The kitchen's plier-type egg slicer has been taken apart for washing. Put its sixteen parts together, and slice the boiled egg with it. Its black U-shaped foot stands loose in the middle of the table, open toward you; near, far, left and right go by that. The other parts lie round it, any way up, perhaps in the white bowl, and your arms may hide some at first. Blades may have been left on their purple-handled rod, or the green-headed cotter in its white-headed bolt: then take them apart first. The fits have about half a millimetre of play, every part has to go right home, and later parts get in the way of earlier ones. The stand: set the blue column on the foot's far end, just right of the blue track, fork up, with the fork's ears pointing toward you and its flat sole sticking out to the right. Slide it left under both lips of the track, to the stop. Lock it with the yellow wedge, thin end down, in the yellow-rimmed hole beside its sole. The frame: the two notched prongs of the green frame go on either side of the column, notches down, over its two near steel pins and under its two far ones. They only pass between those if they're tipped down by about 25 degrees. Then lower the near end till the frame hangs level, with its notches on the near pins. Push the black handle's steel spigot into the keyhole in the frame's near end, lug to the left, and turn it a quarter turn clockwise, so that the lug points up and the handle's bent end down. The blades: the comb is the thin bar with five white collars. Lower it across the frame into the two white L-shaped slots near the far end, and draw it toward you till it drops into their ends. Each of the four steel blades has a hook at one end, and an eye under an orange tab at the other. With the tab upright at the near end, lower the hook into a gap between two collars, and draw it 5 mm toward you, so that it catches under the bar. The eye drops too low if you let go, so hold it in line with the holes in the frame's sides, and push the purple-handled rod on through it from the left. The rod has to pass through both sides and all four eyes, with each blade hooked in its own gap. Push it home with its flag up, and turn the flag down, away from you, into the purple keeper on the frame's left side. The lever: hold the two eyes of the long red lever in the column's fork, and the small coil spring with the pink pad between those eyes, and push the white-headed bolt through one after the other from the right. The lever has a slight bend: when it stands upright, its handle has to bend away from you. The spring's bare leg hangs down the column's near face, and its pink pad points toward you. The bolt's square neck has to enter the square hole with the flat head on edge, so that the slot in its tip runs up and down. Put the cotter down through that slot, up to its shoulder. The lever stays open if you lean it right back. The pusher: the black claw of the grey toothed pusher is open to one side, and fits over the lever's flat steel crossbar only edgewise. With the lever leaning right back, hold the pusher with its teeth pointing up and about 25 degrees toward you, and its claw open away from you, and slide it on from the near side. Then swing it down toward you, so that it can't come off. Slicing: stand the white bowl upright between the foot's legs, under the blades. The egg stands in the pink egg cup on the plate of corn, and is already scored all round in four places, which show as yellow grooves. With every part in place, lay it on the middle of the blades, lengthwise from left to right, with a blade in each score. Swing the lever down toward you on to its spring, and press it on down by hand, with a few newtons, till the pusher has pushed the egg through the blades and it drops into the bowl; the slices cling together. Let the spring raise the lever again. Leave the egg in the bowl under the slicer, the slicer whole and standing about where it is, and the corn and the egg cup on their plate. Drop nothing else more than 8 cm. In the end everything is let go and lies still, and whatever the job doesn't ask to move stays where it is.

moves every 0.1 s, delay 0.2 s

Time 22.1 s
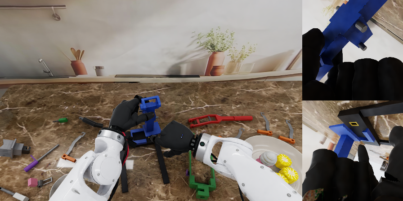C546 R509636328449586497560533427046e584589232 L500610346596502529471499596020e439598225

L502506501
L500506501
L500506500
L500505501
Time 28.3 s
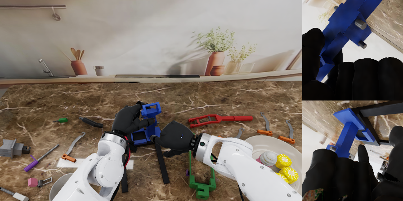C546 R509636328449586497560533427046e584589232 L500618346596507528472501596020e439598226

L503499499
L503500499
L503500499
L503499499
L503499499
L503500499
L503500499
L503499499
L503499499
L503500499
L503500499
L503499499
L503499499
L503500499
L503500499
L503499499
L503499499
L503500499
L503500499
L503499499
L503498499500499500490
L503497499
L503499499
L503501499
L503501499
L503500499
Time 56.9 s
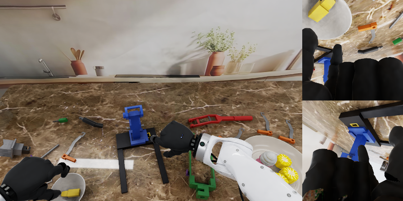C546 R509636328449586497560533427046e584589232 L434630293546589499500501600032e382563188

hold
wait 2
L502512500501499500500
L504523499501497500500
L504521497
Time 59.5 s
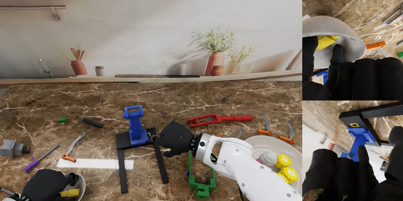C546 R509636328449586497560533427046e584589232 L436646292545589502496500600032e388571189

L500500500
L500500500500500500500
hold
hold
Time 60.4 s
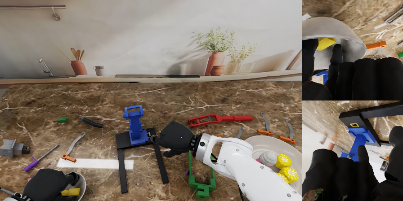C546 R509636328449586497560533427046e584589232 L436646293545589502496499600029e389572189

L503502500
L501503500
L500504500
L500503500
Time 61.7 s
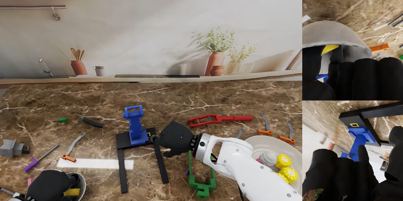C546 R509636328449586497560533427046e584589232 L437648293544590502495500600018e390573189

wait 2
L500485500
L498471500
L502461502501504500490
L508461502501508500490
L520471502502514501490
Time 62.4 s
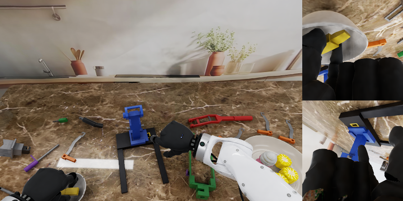C546 R509636328449586497560533427046e584589232 L438642292545590501496502600018e387571189

L527482502502518501490
L531489500502519501490
L531491501502519501490
L532493501501520500490
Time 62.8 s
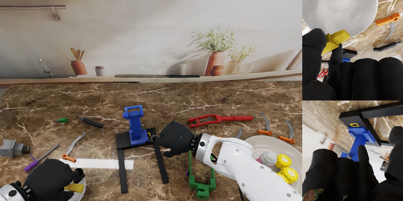C546 R509636328449586497560533427046e584589232 L446633292543590493516501599018e383567194

L530494502501519500490
L529497502502519501490
L531499501502519501490
L531501501501519500490
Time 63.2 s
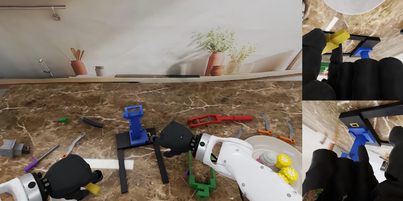C546 R509636328449586497560533427046e584589232 L458631291538591482543500590018e383570202

L531502502501519500490
L530505502501519501490
L531507502501519500490
L531509502501519500490
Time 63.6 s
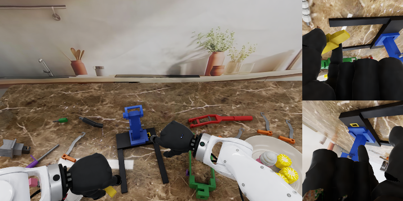C546 R509636328449586497560533427046e584589232 L471632291531591473567500575018e388576212

L531511502501519501490
L530512501501518501490
L527511501501516500490
L519508501500512500490e508497529
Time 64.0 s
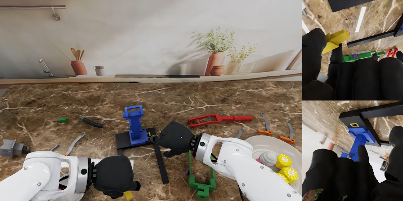C546 R509636328449586497560533427046e584589232 L483637290521592467585500553018e396582224

L512509502500508500490e503493525
L507512502501506501490
L507511500500505500490
L507508500500504500490
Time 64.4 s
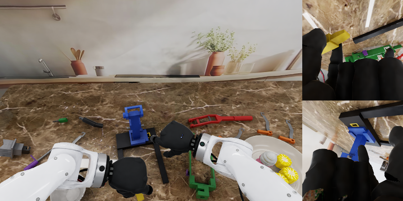C546 R509636328449586497560533427046e584589232 L491641290515592465592500539018e400583234

L504505501e500494513
L502504500e496492512
L499506501
L499507500
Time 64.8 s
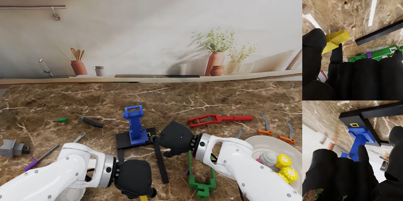C546 R509636328449586497560533427046e584589232 L493644290514592464594500535018e402582238

L500507501
L500505501
L500502501e499496506
Le498496505
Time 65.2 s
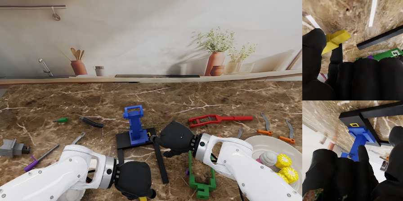C546 R509636328449586497560533427046e584589232 L493647290513592464594500535018e402581239

hold
hold
hold
L500502500
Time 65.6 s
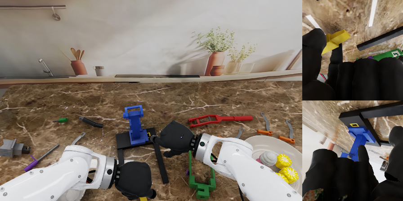C546 R509636328449586497560533427046e584589232 L493648290513592464594500535018e402581240

L500505500
L500507500
L501504500
L501503500
L501504500
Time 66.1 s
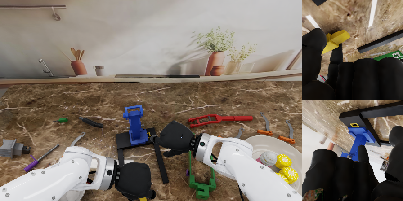C546 R509636328449586497560533427046e584589232 L493649290513592464594500535018e402581241

L501503500e499497505
Le498496505
hold
hold
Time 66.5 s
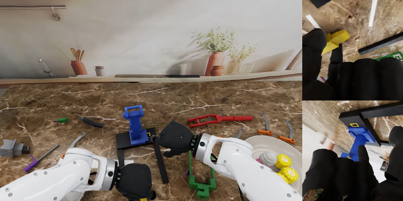C546 R509636328449586497560533427046e584589232 L493651290513592464594500535018e402581241

hold
L500499500500500500514
L500499500500500500511
L500500500500500500508
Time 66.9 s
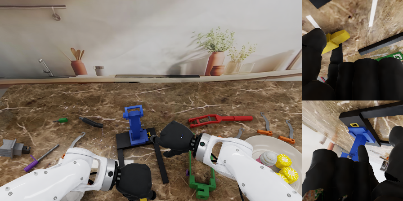C546 R509636328449586497560533427046e584589232 L493651290513592464594500535018e402580242

hold
hold
hold
L499499504500500500510
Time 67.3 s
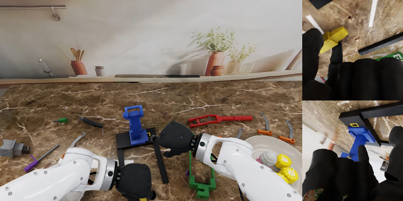C546 R509636328449586497560533427046e584589232 L493651290513592464594500535022e402580242

L497499507500500500510
L497491508500500500505
L498483506
L499473508
L499467508
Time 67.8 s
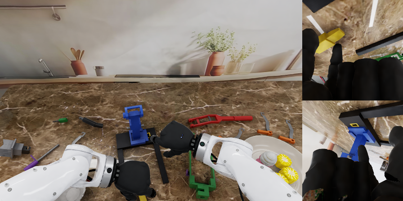C546 R509636328449586497560533427046e584589232 L492649292513592463594501535030e401579243

L499478506e492490506
L500491503e496493505
hold
hold
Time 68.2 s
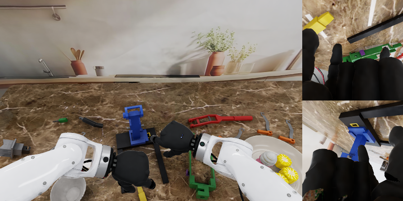C546 R509636328449586497560533427046e584589232 L491640295514592464594500535030e399576244

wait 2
R494498498503496497495 L485498502502499505506
R488495496506493494495 L470496503504498510506
R485493495507492494500 L466493504505498511500
R485494494508492494500 L468492504505498510505
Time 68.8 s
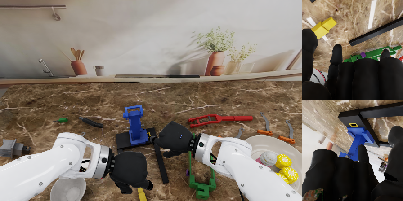C546 R508636328452588498564533430044e584588233 L487640295509594466593505536033e396574244

R486495493508491494500 L467492504505498510505
R486494493508491494500 L467493504505498510500e482481495
R488495493508492494500 L467492504505498510500e483480496
R488496491508491494500 L465494503505498511500
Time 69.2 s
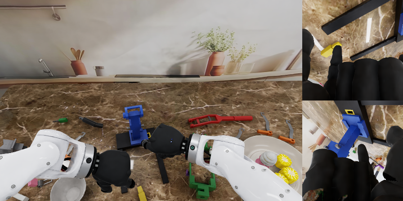C546 R502634325460592502574534442042e584587235 L473638296495596472590516540038e389568240

R488497491507491494500 L468494502504498511500
R489497491507491494500 L468494503505498511500
R489497489508491494500 L467493504505498511500
R491498489507491495500 L466493504505497510500
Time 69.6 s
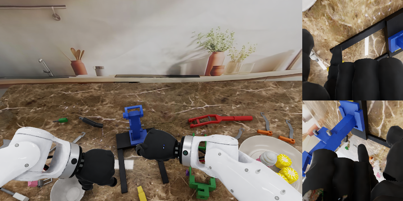C546 R498633322468594508583532455042e585586237 L459636297480595478585528544038e383562238

R490499485508489494495 L482495503503498505500
R490500483510488492495 L495498501
R489501479511486492500
R491502478511486492500
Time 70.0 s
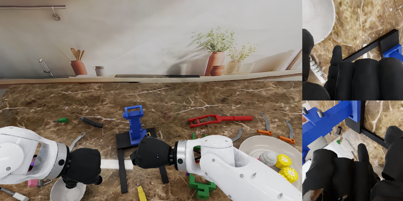C546 R494633317476596515592528471038e587584238 L449634298470594482580535548038e379557235

R495504476510486493500
R496504474510485493500 Le499495503
R499506473509485492500 Le499495504
R500506471509485493500
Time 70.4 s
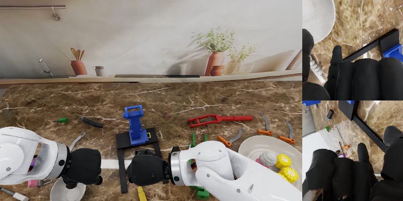C546 R491634307482595526598520494037e590582239 L449634298471594482581534548038e379557235

R503507471508485494500
R504507473507487495500
R504506480505490496500
R504504484503492497500
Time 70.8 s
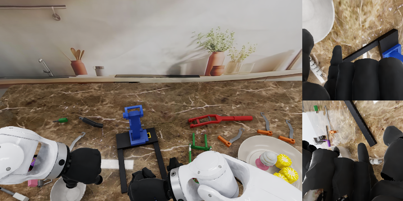C546 R492637296486593534598509516037e594578239 L449634299471594482580534548038e379556236

R504503487503494497500
R503503489503495498500
R502502491502495499500
R503502493502496499500
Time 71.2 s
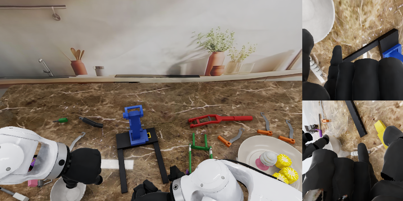C546 R494639290486592537596504527037e597576239 L449634299471594482581534548038e379556236

R503501494502497498500
R502502492501497498500
R502501493501496499500
R502501495501497499500
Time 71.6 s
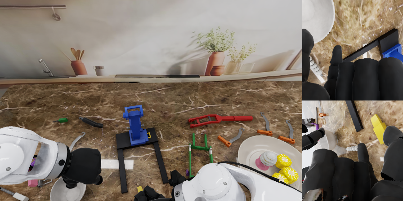C546 R495640287486591539595501532037e598575238 L449634298471594482581534548038e379556236

Le499496503
Le499496503
hold
hold
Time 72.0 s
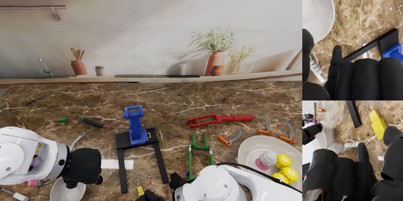C546 R495640285486591539594500535037e599575238 L449634298471594482581534548038e379555236

hold
R497506502
R495510503
R495510503
R497506502
